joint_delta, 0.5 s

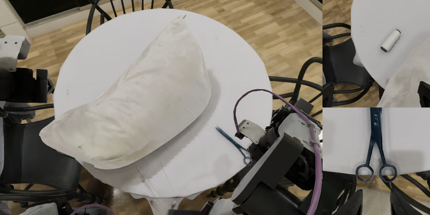R joints -39 94 53 -50 0 -84, 204 -363 52, -1 0 -100, 71 -71 -1, 29. L joints 12 73 91 -78 6 12, 276 241 317, 49 0 -87, -3 -100 -1, 90. Camera 1 -67 771, 45 1 -89, 2 -100 0

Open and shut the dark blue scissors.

R507526473557501507500
